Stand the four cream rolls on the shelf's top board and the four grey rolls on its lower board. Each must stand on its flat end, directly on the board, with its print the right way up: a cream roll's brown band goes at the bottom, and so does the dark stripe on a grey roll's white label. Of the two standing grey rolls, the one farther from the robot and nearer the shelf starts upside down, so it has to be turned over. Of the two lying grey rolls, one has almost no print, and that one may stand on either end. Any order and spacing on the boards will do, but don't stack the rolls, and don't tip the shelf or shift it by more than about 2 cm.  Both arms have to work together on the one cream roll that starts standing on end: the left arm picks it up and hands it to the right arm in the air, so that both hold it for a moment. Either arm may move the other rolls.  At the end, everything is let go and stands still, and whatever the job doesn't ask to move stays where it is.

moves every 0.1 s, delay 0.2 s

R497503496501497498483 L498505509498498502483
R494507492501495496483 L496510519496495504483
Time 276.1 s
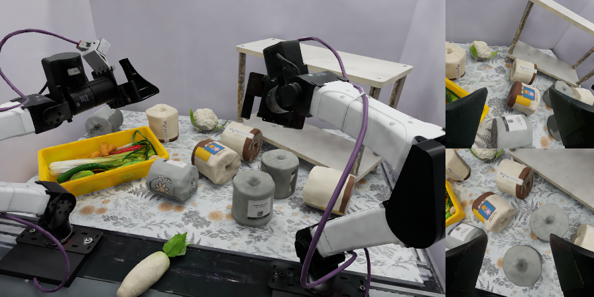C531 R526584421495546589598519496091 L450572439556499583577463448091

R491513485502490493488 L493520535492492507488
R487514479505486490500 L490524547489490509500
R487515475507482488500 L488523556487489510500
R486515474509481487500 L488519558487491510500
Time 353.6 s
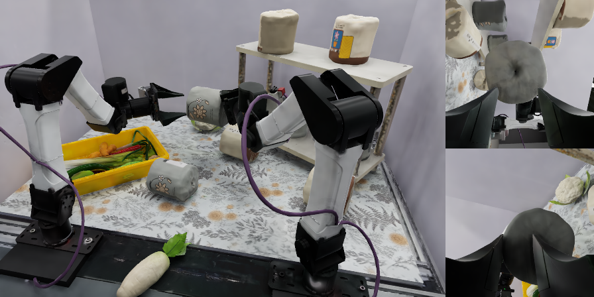C531 R500586460488496599528596507040 L470593467592498540497400502059

R499490498503499502490 L485514514494493500500
R498491498503499502490 L487513513494493501500
R499491498503499502490 L492511510495495500500
R499491498503499502490 L497510507495497500500
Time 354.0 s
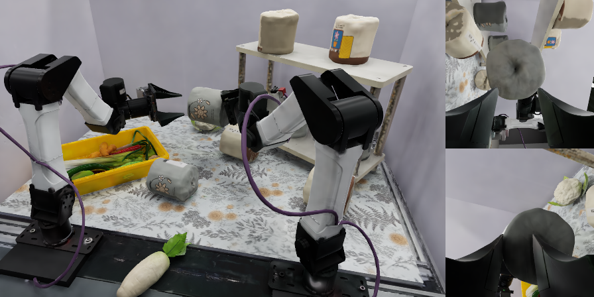C531 R501586461488496599529596507040 L468593468591498541497400502059

R499493498502499502490 L499509504496498500500
R499494498 L500506503497499500500
R499496499 L500502501
R499497499
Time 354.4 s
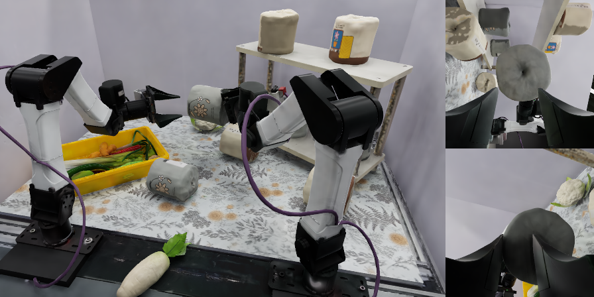C531 R501585460488494599528596509040 L466595470590500544497400506059

R500497499
R500497499
R500498499
hold
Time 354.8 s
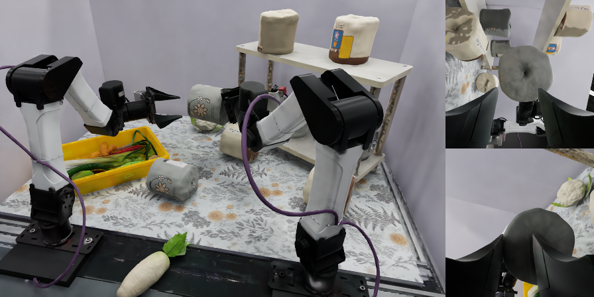C531 R501585460488494599528596509040 L466596470589500545497400506059

hold
R499502500
R499502500
hold
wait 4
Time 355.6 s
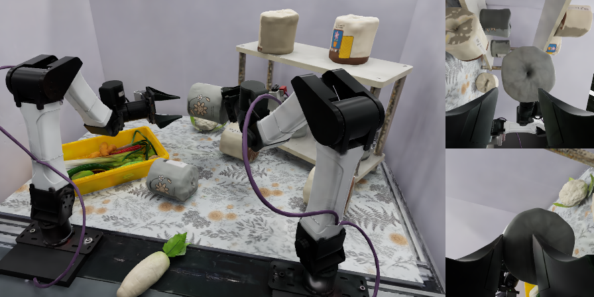C531 R501584460488493599527596510040 L466596470589500545497400506059

hold
R505500497500500496490
R510499493500499493490
R516496490500499486490
R523496488499498480490
R526500488497498473490
R524507489495497469490
R521514489493496466490 L505502495501500504515
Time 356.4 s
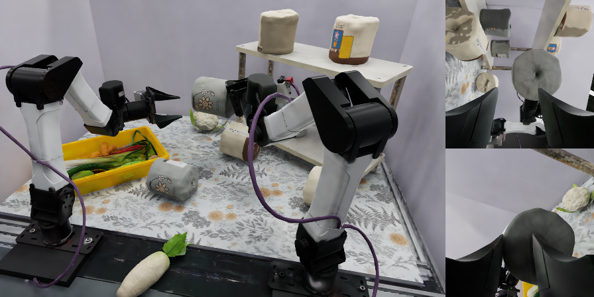C531 R506576458487489599533593514040 L466596470589500545497400507059

R519517490492494465490 L511504490502500507515
R519515490493494465490 L520507482506501513510
R520511490494493466490 L528504474510502517500
R520506490496493466490 L534504467514504520500
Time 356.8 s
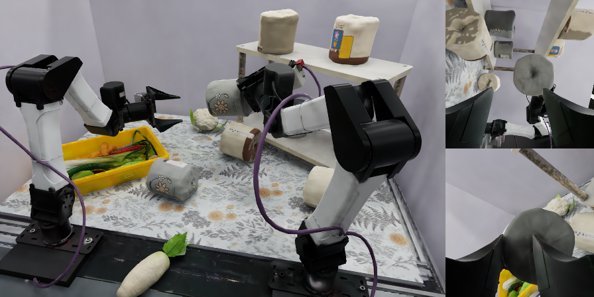C531 R514575454483495598556582514040 L467598470589504546500400509074

R521504490497493466490 L534507467515504523500
R522506490497493466490 L530511471516503525500
R523510491497494466490 L528512474516502526500
R525514493497494466490 L524510475517503527500
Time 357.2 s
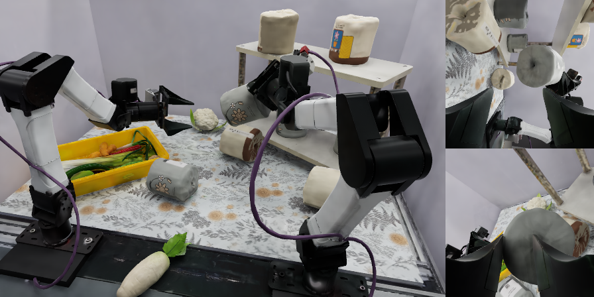C531 R522575451478503598576564515040 L478600461589516542517402500074

R527516494496494467490 L522508475517503527500
R530518496496495467490 L518508476517504527500
R531519498496495467490 L515508476517504527500
R533520500497496466490 L511508477517504527500
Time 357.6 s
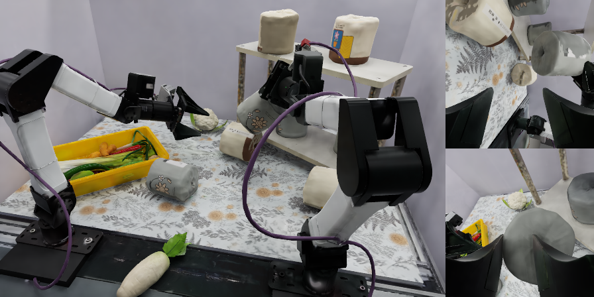C531 R531578449477511597590541517040 L487603453585532541540409487074

R534522502496496466490 L508507477516505527500
R537524505496496467490 L504505478517505527500
R539527508495497468490 L502503479517505527500
R538531511494497470490 L499502479516506527500
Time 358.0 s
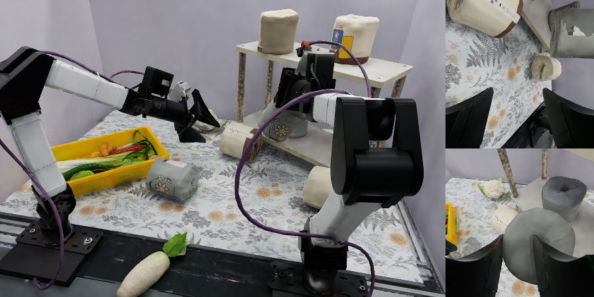C531 R541583448479520596597515518040 L493607445578547541560425473074

R536534512493498472490 L497501480516506526500
R532531513493498474490 L494502482516506527500
R530528514494498476490 L492505482515506527500
R525524517494498479490 L491507483515506528500
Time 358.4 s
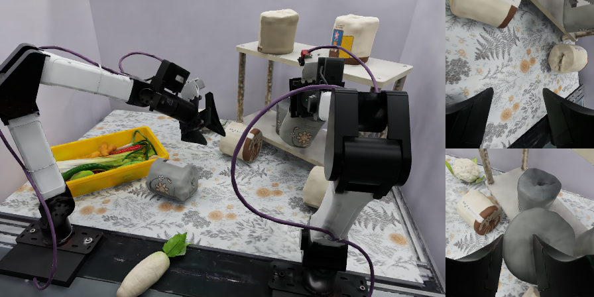C531 R553590451485528595598492518040 L495608439568559543573445460074

R523522520495499481490 L490509485514506529500
R516519520497499486490 L488511487514506530500
R512516518498500489490 L486511487514506530500
R509512517500500492490 L484509488514506530500
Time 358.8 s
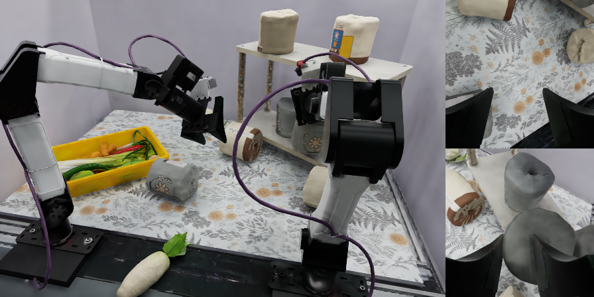C531 R559598455488535593595478521040 L495607433556568548581469450074

R507509517501500494490 L484507489514506530500
R505508517502500495490 L484505491514506529500
R503508517502500495490 L483505492515506529500
R504505514502500495490 L482504493515506530500
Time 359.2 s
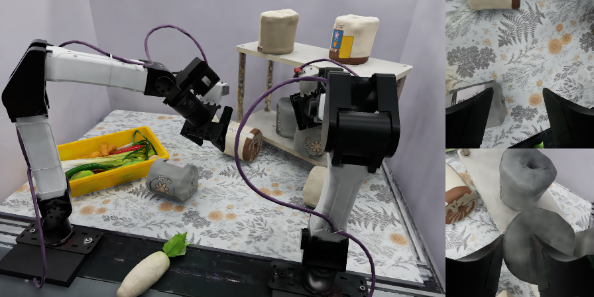C531 R560603458490538592594475521040 L494609429541574553582495442074

R502503511501500495490 L482502494515506530500
R501501508501499496490 L483500495515507530500
R501501507501499496490 L481499495515507530500
R500501507501499496490 L481498496516507530500
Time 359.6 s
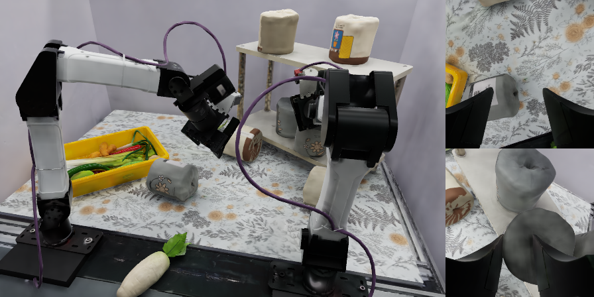C531 R561604460491537592595474520040 L492610426527576559576522438074

R500501506500499496490 L482497496516507530500
R500502505500499496490 L484496497517507530500
R500501504500499497490 L485495498517507530500
L486494499517507530500
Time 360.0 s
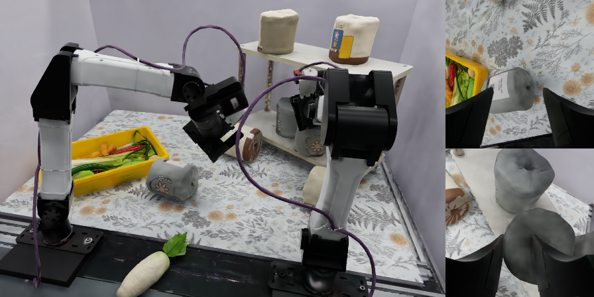C531 R561604461491537593594472520040 L489611425513573567563546437074

L486493499517507530500
L487493499517508529500
L488493499517508529500
L490493499517508529500
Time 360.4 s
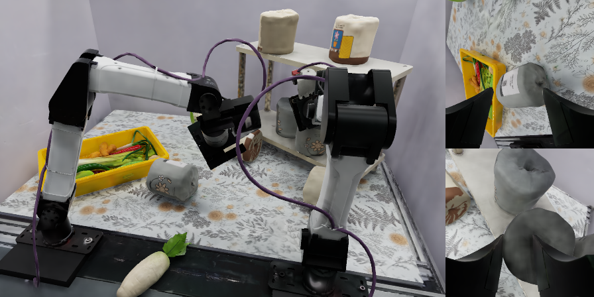C531 R561605461492537593593470520040 L488611424502567574548564440074

L492493500516508528500
L492495501515508527500
L491496501515508526500
L491496502513507522500
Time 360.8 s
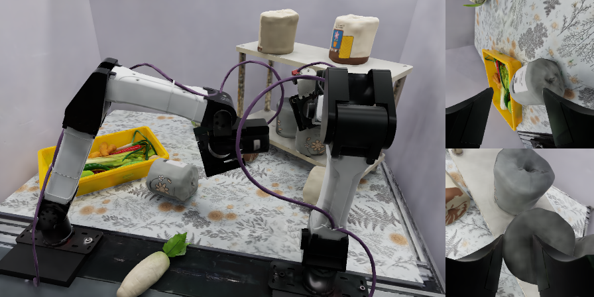C531 R562604461492537593593470520040 L487612423493558582527580446074

L492497502511506519500
L492496501509505514500
L492495500507504511500
L492496499506503510500
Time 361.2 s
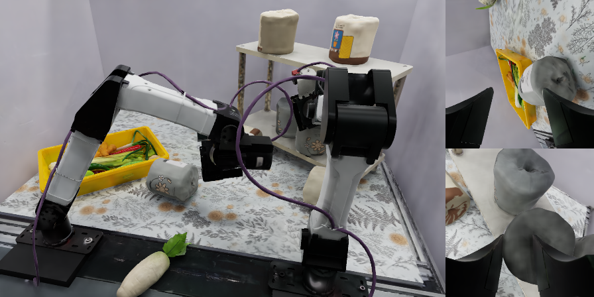C531 R562604461492537593593470520040 L486614424489549587510587452074

L493496499505503509500
L493496498505503509500
L494497498504503509500
L494498498504502508500
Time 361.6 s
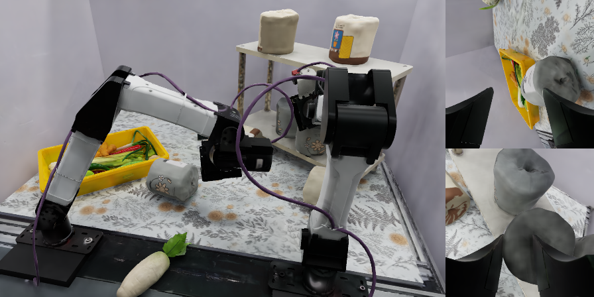C531 R562604461492537593593470520040 L486613424488547588508588454074

L496499499502501506500
L497500501501500503500
L498500501
hold
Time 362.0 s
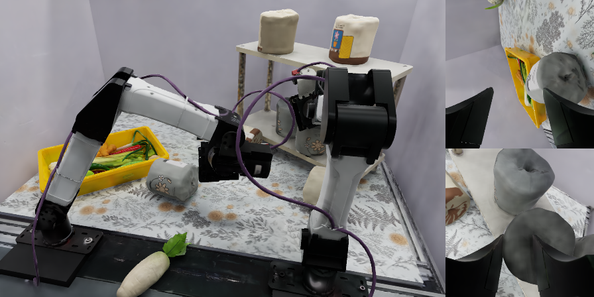C531 R562604461492537593593470520040 L485613424487543589501590457074

hold
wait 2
R500500500500500500528 L500509502
R500499499500500500528 L500518503
R500499499500500500526 L501531505500499498500
